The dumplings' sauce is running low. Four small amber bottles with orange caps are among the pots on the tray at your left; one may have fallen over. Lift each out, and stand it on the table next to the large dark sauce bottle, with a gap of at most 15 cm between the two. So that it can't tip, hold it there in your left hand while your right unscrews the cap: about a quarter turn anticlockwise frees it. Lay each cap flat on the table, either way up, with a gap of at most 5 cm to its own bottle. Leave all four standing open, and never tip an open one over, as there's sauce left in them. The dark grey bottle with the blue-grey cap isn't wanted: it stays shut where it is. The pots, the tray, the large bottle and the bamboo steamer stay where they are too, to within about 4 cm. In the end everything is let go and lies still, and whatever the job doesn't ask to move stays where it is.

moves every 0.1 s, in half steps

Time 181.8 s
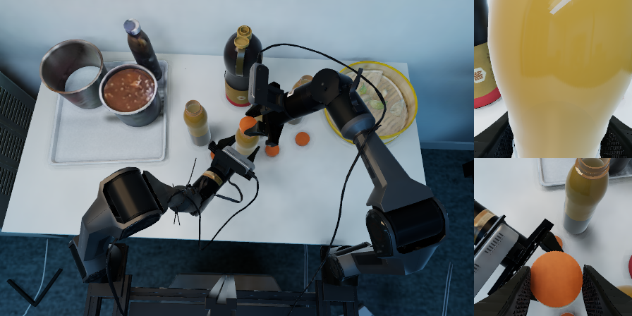C571 R513665327437578503507501600040 L516701331561522576578500437058

R496480501
R496482501
R497482503 L497500503
R497482503 L497502503
R499484502 L497502503
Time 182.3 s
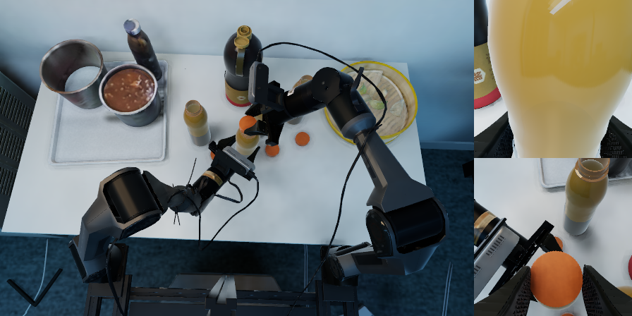C571 R513664327437578503507501600040 L516701331561522576578500437058

R498488500
R498492500
R500494500
R500496500
hold
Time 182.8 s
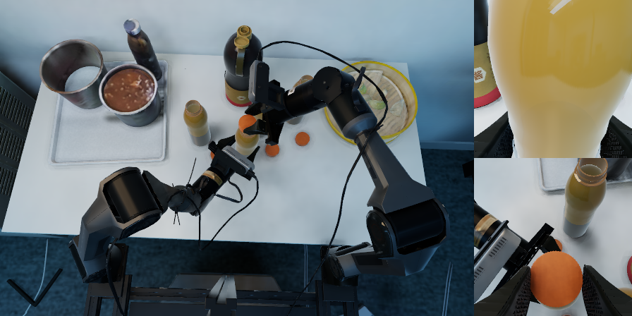C571 R513663327436577504507501600040 L516701331561522576578499437058

hold
hold
hold
R509496496501512498490 L500500500500498500535
R517492492503524495490 L500500500500498500535
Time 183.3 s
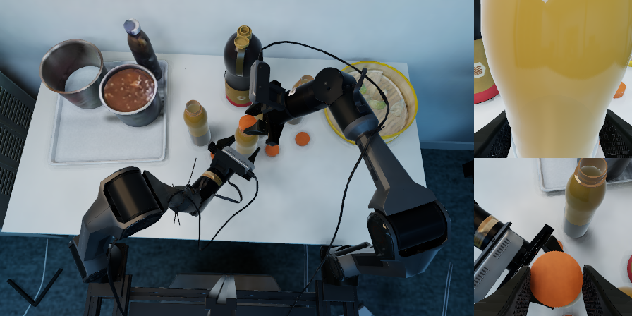C571 R514661326436577506510501599040 L515704330561527575578499437074

R528492487504538493490 L486490485500500500528
R533498490506544490490 L479446478510498490508
R533506490506544492490 L464424469512498489500
R531510491507540494490 L457410465512498489500
R527512494507534496490 L457408473513498487500
